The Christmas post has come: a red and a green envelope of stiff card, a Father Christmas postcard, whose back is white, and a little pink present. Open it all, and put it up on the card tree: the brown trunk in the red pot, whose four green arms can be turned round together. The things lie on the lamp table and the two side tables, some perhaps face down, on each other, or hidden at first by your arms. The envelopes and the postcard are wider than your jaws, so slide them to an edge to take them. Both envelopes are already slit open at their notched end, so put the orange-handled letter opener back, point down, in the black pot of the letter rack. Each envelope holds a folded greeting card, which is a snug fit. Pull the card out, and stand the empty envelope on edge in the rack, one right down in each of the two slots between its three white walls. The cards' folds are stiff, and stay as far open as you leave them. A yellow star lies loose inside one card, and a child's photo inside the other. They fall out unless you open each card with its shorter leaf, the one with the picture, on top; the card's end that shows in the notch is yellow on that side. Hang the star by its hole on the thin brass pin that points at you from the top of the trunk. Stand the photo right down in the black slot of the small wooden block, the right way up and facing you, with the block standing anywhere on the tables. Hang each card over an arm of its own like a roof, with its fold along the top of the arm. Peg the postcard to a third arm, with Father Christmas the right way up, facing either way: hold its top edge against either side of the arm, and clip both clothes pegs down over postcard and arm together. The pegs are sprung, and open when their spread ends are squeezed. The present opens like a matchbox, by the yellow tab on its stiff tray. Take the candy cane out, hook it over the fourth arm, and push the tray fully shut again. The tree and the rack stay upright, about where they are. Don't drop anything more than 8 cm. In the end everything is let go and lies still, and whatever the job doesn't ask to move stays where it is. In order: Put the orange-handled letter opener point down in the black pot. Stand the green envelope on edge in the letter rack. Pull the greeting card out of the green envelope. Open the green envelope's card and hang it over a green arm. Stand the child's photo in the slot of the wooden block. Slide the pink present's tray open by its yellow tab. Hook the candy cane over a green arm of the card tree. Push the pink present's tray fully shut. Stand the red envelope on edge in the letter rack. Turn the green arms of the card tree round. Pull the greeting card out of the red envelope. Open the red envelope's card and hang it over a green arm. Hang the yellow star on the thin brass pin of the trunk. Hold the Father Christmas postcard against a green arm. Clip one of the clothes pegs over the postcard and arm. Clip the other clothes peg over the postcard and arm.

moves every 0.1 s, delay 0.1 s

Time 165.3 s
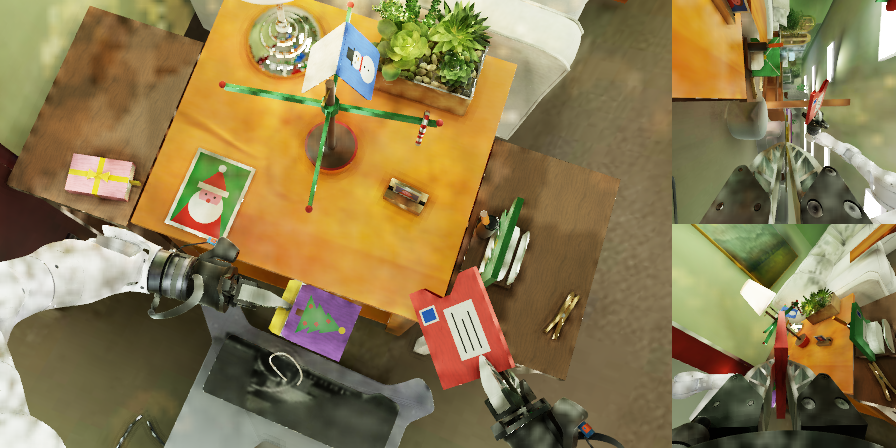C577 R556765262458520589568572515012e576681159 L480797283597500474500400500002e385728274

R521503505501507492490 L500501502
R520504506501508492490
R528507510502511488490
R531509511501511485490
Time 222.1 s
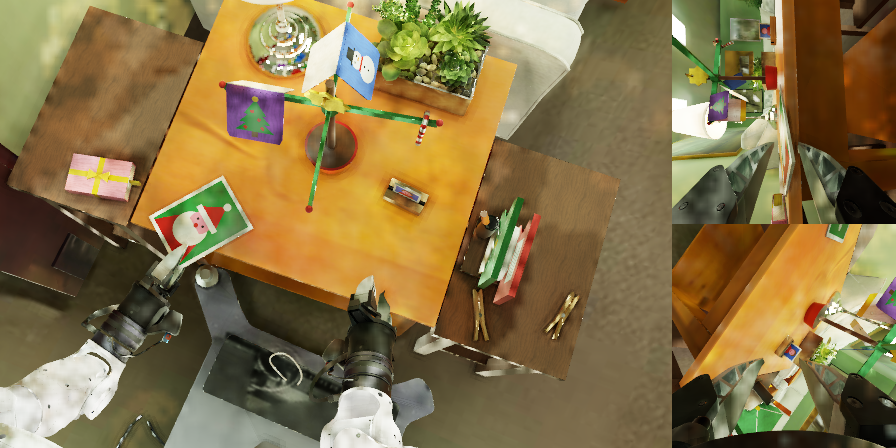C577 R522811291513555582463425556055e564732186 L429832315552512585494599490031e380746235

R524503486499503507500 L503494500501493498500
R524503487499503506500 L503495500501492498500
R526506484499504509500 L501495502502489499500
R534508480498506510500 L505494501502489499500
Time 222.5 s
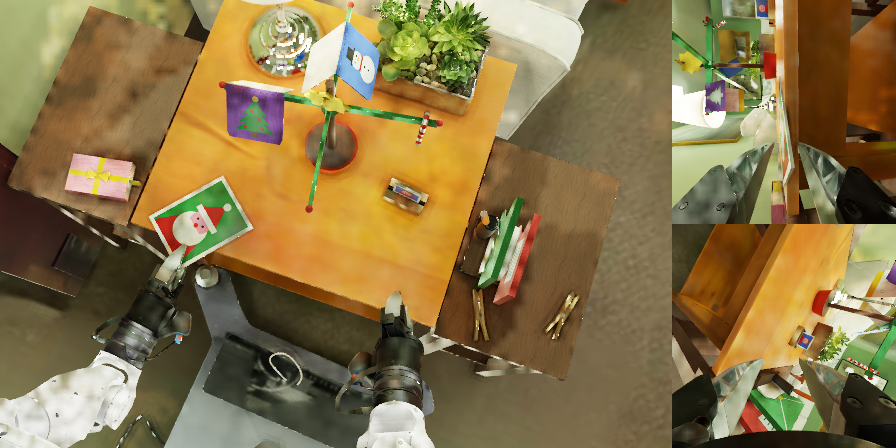C577 R532813285510558581476422558055e568727176 L429832315540512591495599489031e381747232

R524505486498504506500 L503494501502493499500
R524506488498503506500 L502494502502492499500
R526508485497504510500 L500495502502489499500
R537510481497506510500 L504494501502488498500
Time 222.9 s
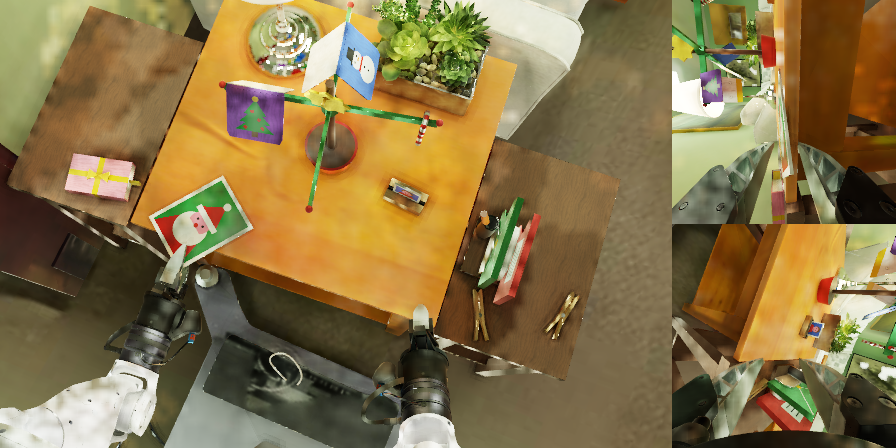C577 R542815279506562578490422562055e570720170 L429832315527512596497599488031e384749229

R524506488498503506500 L503494502502493499500
R524509488497503506500 L502493502502493499500
R525511487496505509500 L499494503502489500500
R533511485496506508500 L504494502502489499500
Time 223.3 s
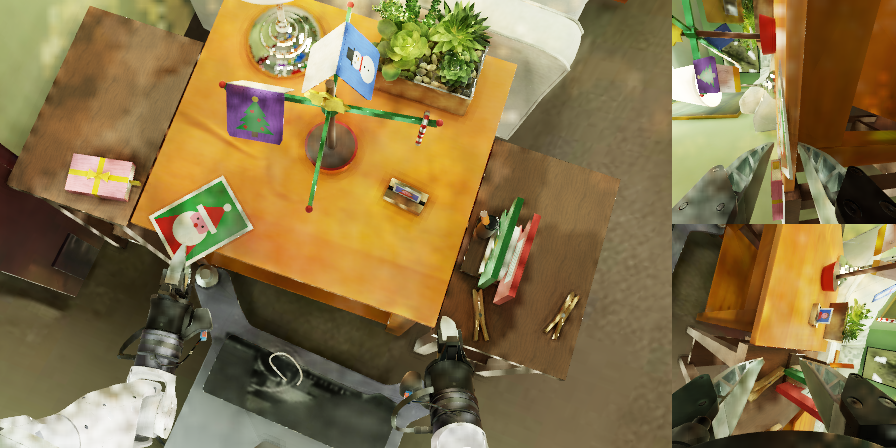C577 R552819274503565576504424565055e572715167 L428832315514512598498599488031e388751226

R521507490498503505500 L504493502502493499500
R517507491498502504500 L501493503502494499500
R514508492497503506500 L500493503503494500500
R517508492497503504500 L502494503503494500500
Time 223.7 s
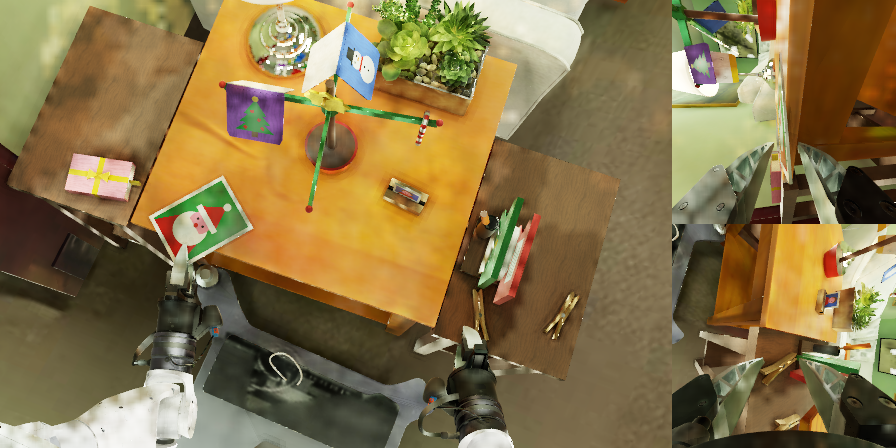C577 R559821270500568573515428568055e573712165 L429832315503512599500599488031e393753224

R514507494498502503500 L501494504502495500500
R511506495499502503500 L501493504502496500500
R509504496499502502500 L501493503502497499500
R508504496499501502500 L502494502502497499500
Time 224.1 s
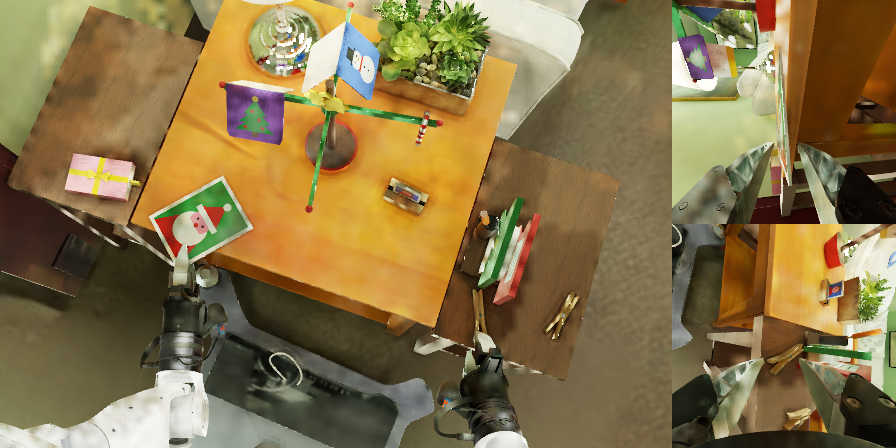C577 R562823269499569572519429568055e574711165 L428832315498513599501599487031e396754223

R507504496499501502500 L502493503503497500500e508502495
R508504495498501502500 L502493503503498500500
R506503496 L499495502502498500500
R506502498499514514500 L499496502501491500500
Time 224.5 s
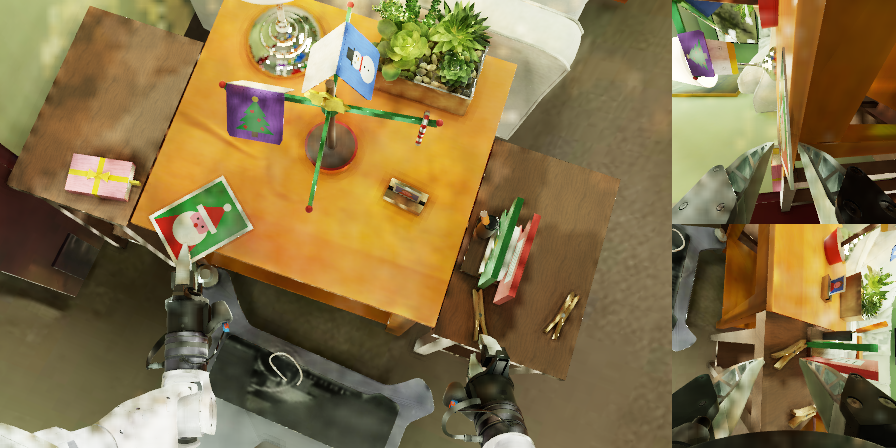C577 R564824267498571571522431569055e574710165 L428832315495512599501599488031e401755222

R503501499499528527500 L500495502502484500500
R501501500499531531500 L504493503503481500500
R499501500499530531500 L501494504502481500500
R501500500499531531500 L501494504502489500500
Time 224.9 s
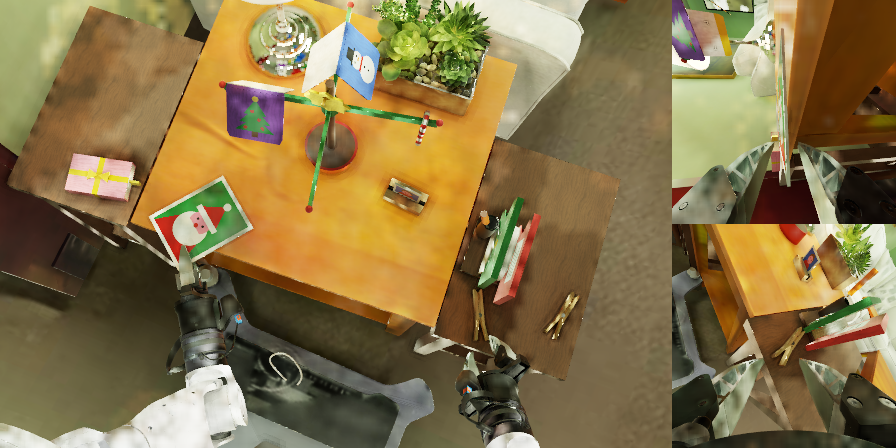C577 R565824267498571571574454548055e573711164 L428833314471512595504599489031e411757222

R501500499499531530500 L501493505502497500500
R501501500499531530500 L498495503
R500501500499531531500 L500494502e505500495
R501501500500518518500 L500494502e506500495
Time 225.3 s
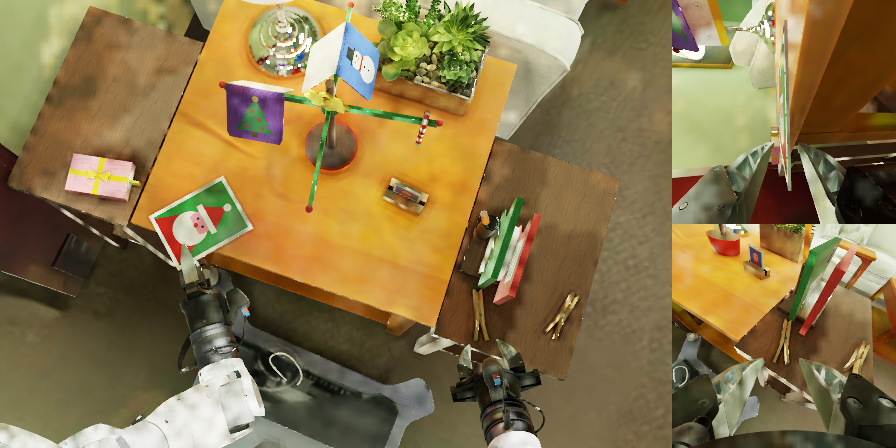C577 R565824268498571571600498504055e573711163 L429832315469512594504599489031e416757222

R502501499500504504500 L498496500
R500502498 L500495502
R501501499 L502495502
R501501499 L501494503
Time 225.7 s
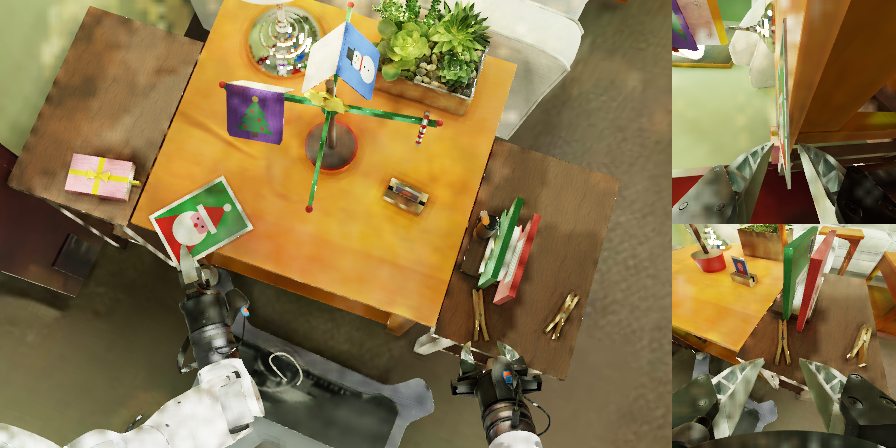C577 R565824268498570571600500503055e573712163 L428833315468512594505599488031e416757221

R501501499 L501493503
R501501499 L501493503
R501501499 L501494503
R501501499 L501494503
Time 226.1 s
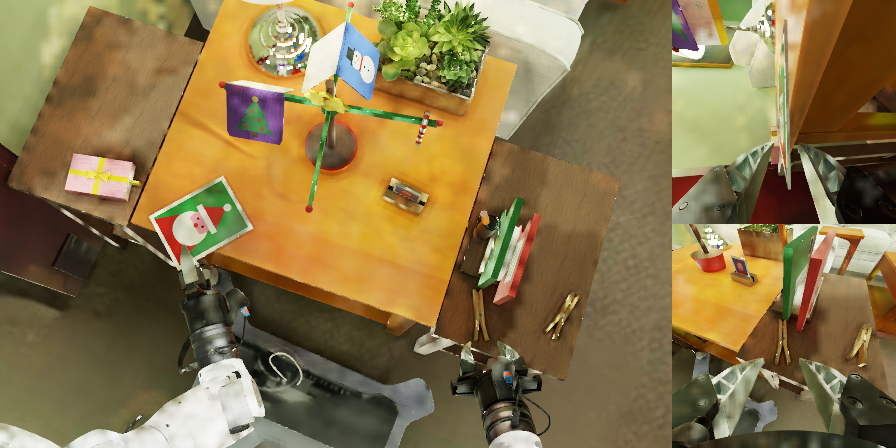C577 R565824267498571571600500503055e572712163 L428832315468512594505599488031e416757220

R501501499 L501494503
L501494503
L501494503
L501494503
L501494503
R500507505 L500493503500498500500
R500512510 L499495502498496500500
R499511512 L498495501499496499500
R500508510 L498496500498496499500
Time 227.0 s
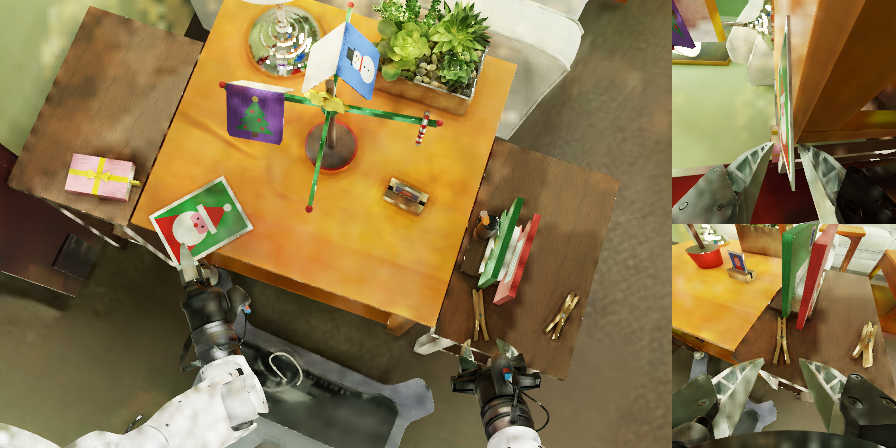C577 R565828270498571571600500503055e571716165 L427831315464515592506599486031e416757219

R500507508 L499497499498496499500
R499507507 L499496500499497499500
R499505506 L498497500499497499500
R499504505 L498496500498497499500
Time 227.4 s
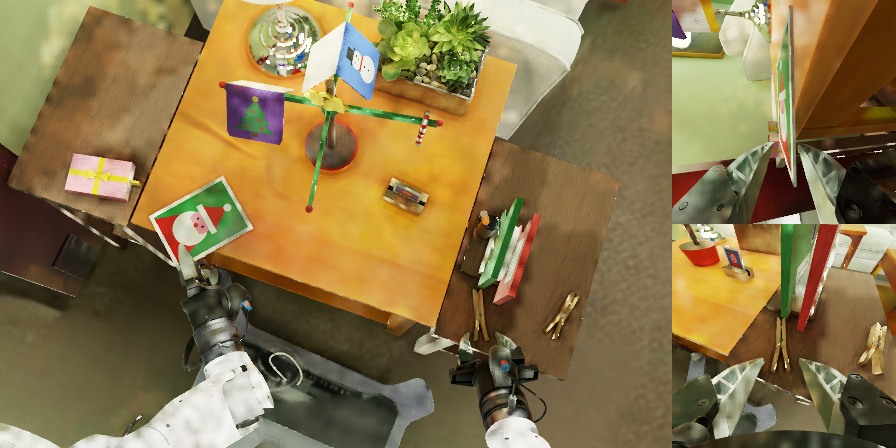C577 R565831273498571571600500503055e570719166 L427831315460519590508598483031e416757218

R499504505 L498496501498497499500
R499505505 L498495501499497499500e503499493
R499504505 L498496501499497499500e504499493
R499502503500500500460 L498497499499498500469
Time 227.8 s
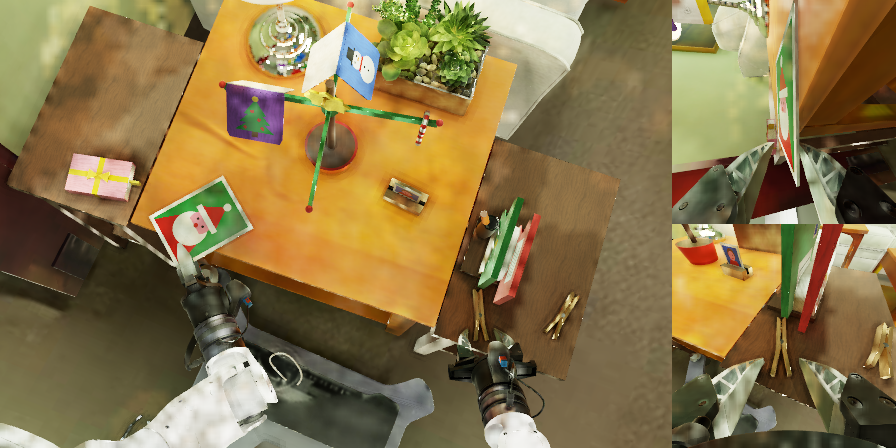C577 R565832274498571571600500503048e569721167 L426831314457523587510597479025e416757217

R499500502500500500460 L499496501501499500469
R499500501500500500460 L499497501501500500482
R499500501500500500479 L500499501500500500494
R499499501500500500493 L500500500500500500495
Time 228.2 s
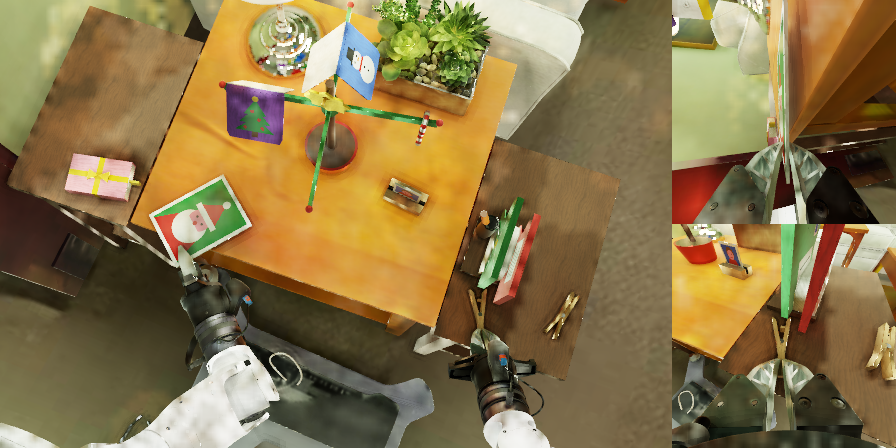C577 R565832274498571571600500502009e569722168 L426830315457522587510597480006e416757216

R499499501500500500492 L500500500500500501495
R499500500500500500492
R499500501
R499499501
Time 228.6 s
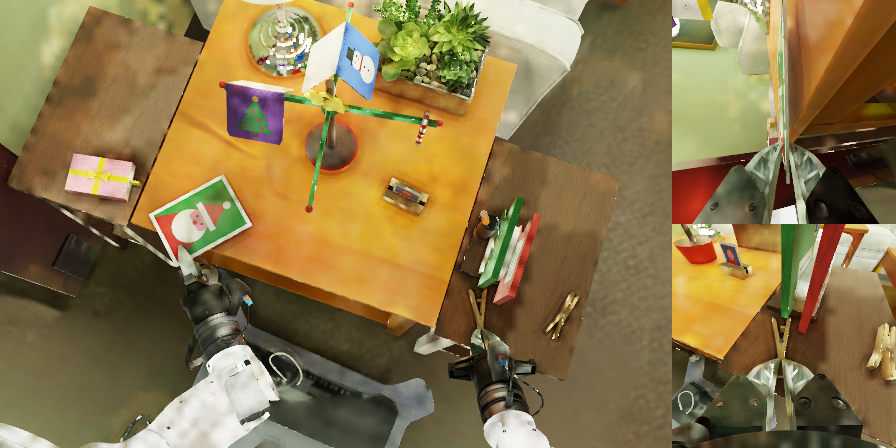C577 R565832274498571571600500502009e569721168 L426830315457522587510598480006e416757216

R499499501
R499500500
R500494496 L500495499
R500489492 L500490499
R500478490 L502485501501504500496
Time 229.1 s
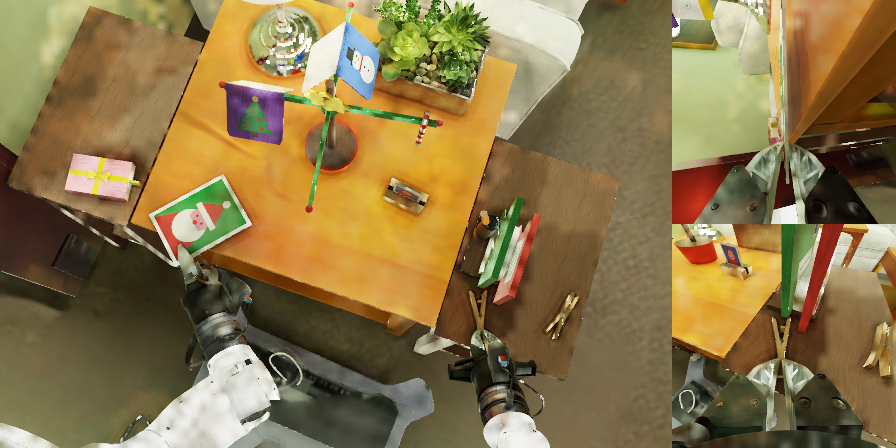C577 R565831273498571570600500502009e570719166 L426828315456522587509598481004e414757215

R499471490 L505483502503509501500
R499479495 L505484503504509502500
R498492499 L505487504503506501500
R497499500 L505489504503505501498
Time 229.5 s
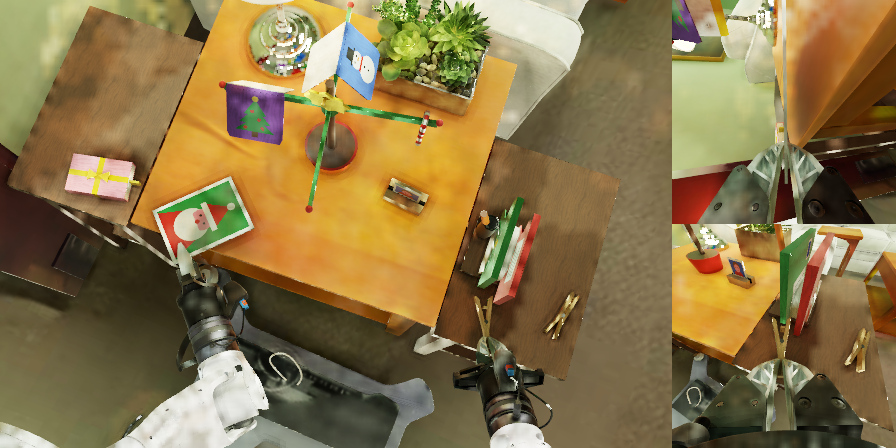C577 R565823270498571571600500502009e572713164 L428824315465520591506598482003e408756213

L504489504503505501498e494498494
L503490503503505501498e495498493
L501491503502504501498
L501492503502503501498
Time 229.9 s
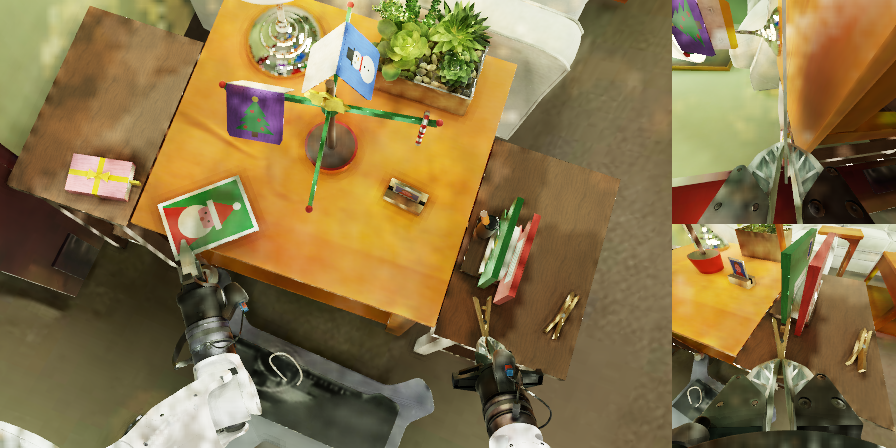C577 R565823270498571571600500502009e572712164 L429821316471517594504599483003e406755212

L501492503
L502494502
L501495502
L501495502
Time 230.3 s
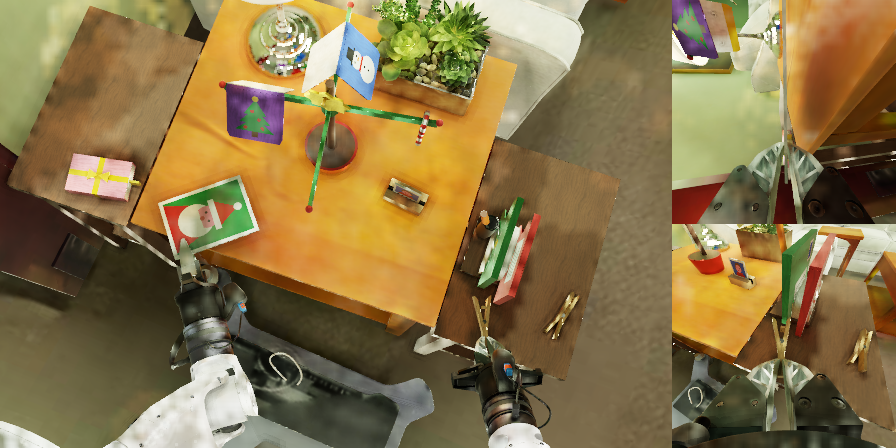C577 R565823270498571571600500502009e572712164 L429821316471517594504599484003e405755212

L501495502
L501495502
L501495502
L501495502
L500497501
L500498501
hold
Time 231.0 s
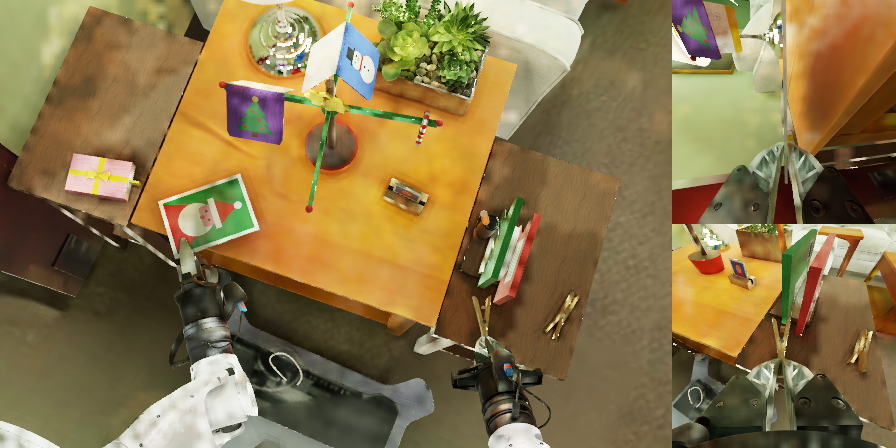C577 R565823270498571571600500502009e573712163 L430820317471516595503599485003e403755212

hold
R493487500500495495492 L504492501501505498498
R485474500500490490492 L507484501502510496498
R484475501500491491492 L505486500502509496498
R486475506500492491492 L505487499501509496498
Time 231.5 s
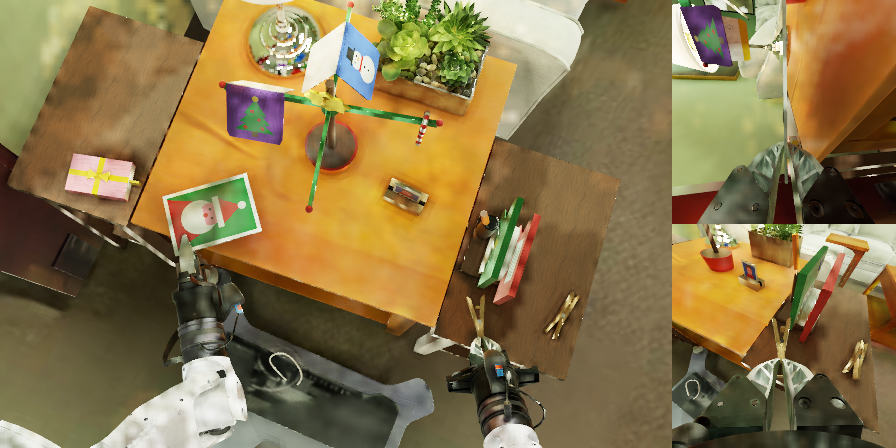C577 R561816270499572570598488513009e574707163 L431815317483515597506599486003e395752211

R486472510499491490492 L507486500501510496498
R486469514500491491492 L506486500502510497498e479491495
R487468518501492491492 L508488499502509496498e484492494
R488469519500492490492 L506489498501508496498
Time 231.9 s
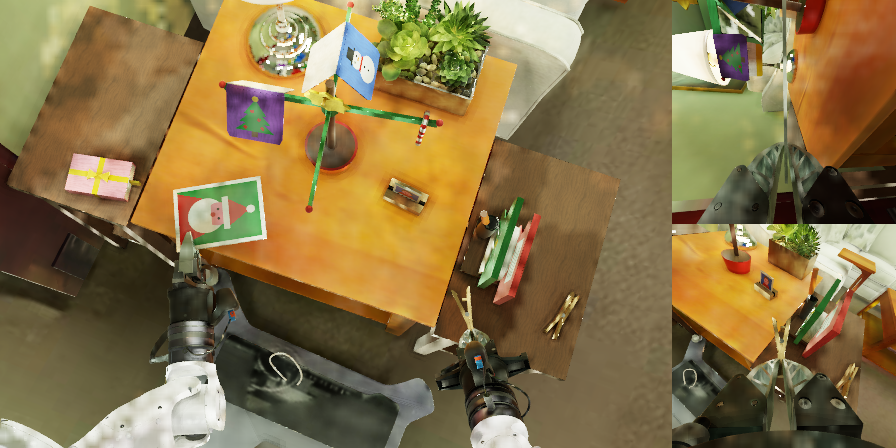C577 R556805274501573568594475525009e575704163 L435810317497513599510599487003e387749210

R486466522501491491492 L507488499501509496498
R491477515501494495492 L505492499501506498498
R491479515501495495492 L506493499501506498498
R490476518500493492492 L510491498501508497498
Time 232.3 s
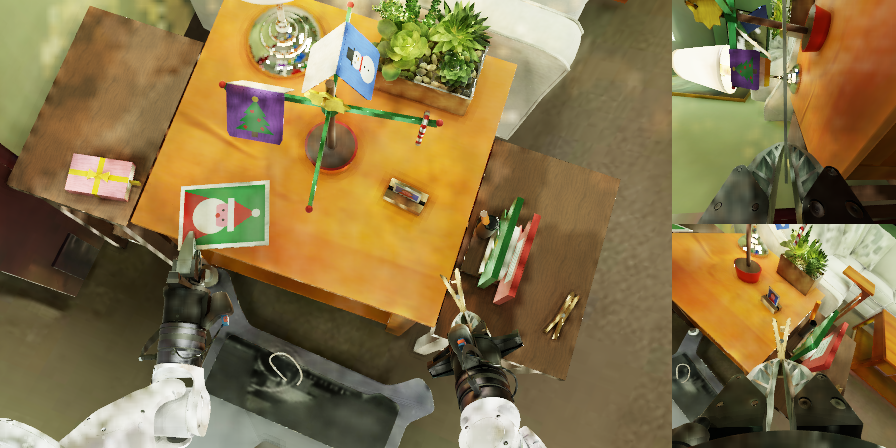C577 R553798279502574568589468532009e576704165 L437807317506512599512598488003e382747211

R485467525501491491492 L510490498502509496498
R490476518501495494492 L507494498501506497498
R495488510501481482492 L502497500498500481498
R499497503500465467492 L501499500495496463498
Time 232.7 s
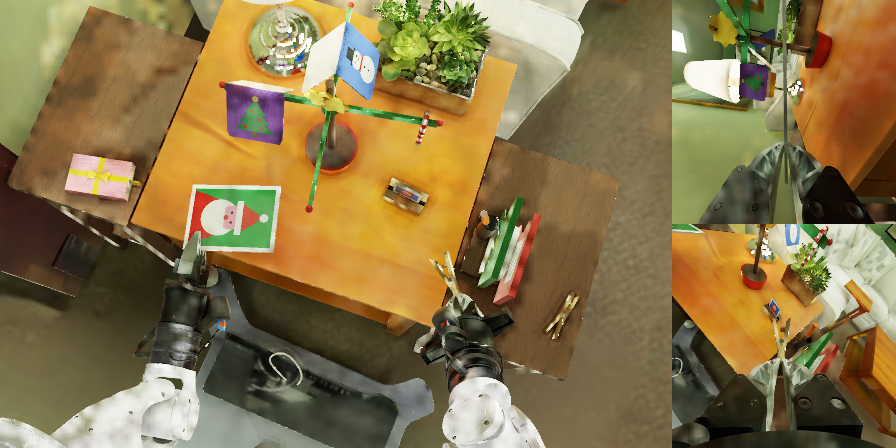C577 R549788286503572569568448551009e576705168 L440804316515510598533593485003e379745210

R500501499498460462492 L498499500494495456498
R500502498498459461493 L497499500494495456498
R500502498498458460493 L496499501494494457498
R500502498497458460493 L498499501494495457498e508501486
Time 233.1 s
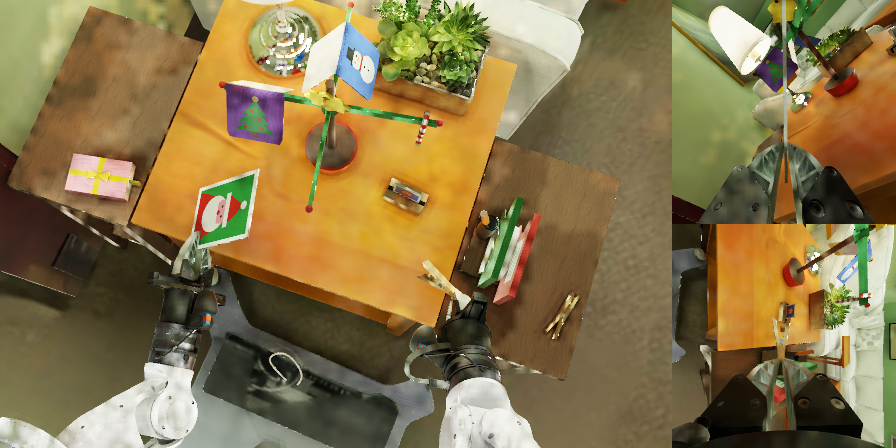C577 R549788286503572570504430572009e577704169 L440804316515510598579559482003e381745207

R501501499497459461493 L499499500494495456498e508500487
R502500499498461462493 L497499500494495456498
R497490508499475474493 L507495499497502473498
R491479516499489487493 L515492498501508490498
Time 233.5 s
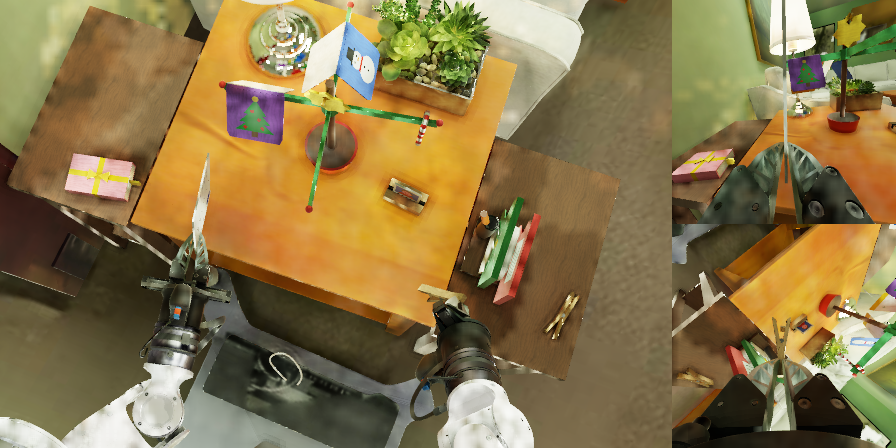C577 R549788286504574567437449559009e577703171 L441803316517509598598507482003e382744204

R485468525501492492493 L519491497502510495498
R491478518502495495493 L512495498501506497498
R492479518502495494493 L517496498502506496498
R491477519500494492493 L527496497503508495498
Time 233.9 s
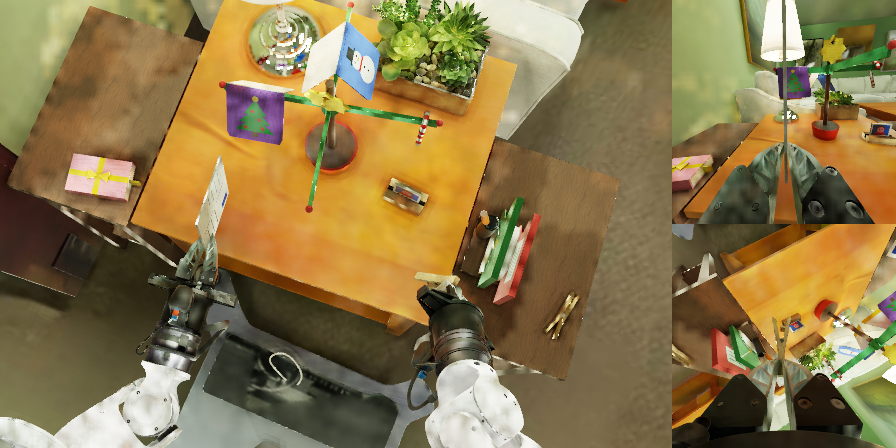C577 R544779293505574567426457553009e578705176 L449801314530505595595502470003e380744207

R486468526501492492493 L533497497503509494498
R491478518501495495493 L520498499501505496498
R491479517501496494493 L521502502501502498498
R489477519500494492493 L529504504502501497498e526514501
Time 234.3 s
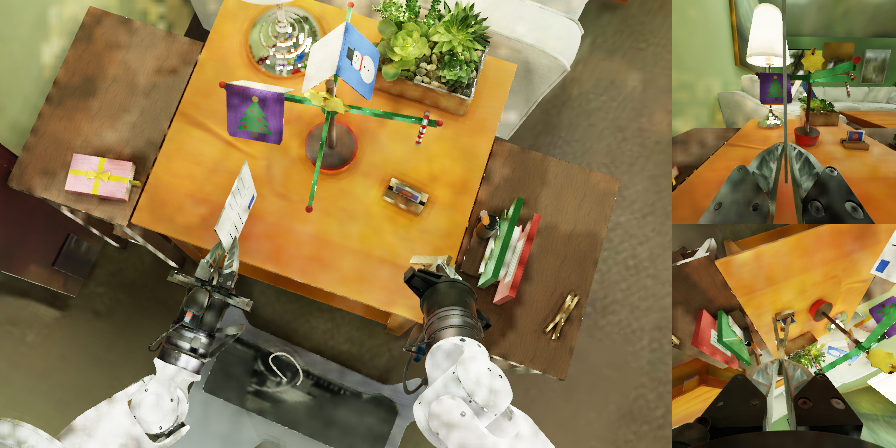C577 R541772299507574567420464548009e578707183 L457801314536501593593499464003e384747209

R484468526502492491493 L537503505503501496498e533517503
R492479517502496495493 L521502505
R492480517501496495493 L519503510501498499498
R490477519499495492493 L524505514502495500498
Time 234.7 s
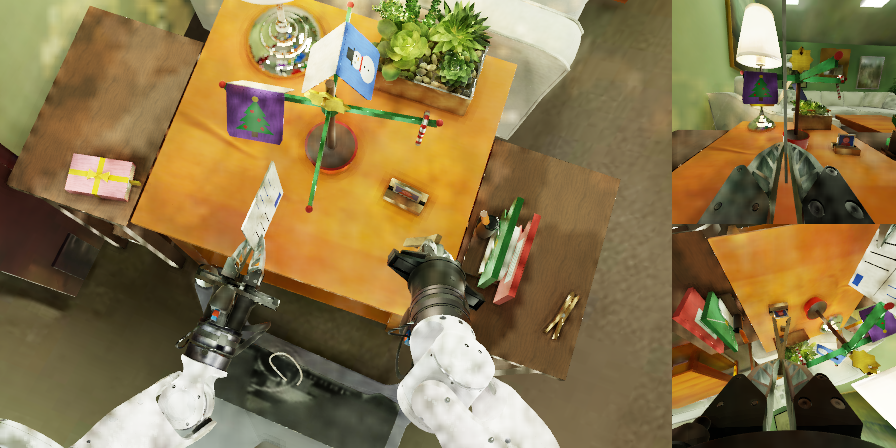C577 R537763306508573568413472540009e577709192 L468802316536498593593497464003e394752210

R485469526501493491493 L533504517503494499498
R490480517501496495493 L520503512501496499498
R491482516501496494493 L515502517501494500498
R488478519500494491493 L515503524501490502498
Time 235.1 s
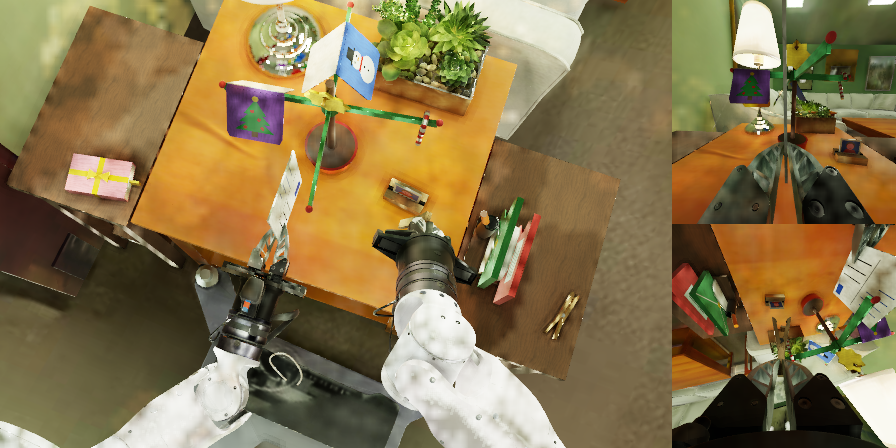C577 R532755312510572568408482534009e575709202 L476804321529496596596498471003e407756214

R485473522500493491493 L522500528502490502498
R490481515500496495493 L514499520502493501498
R492485512501497496493 L505500510
R493486511500497495493 L500501503
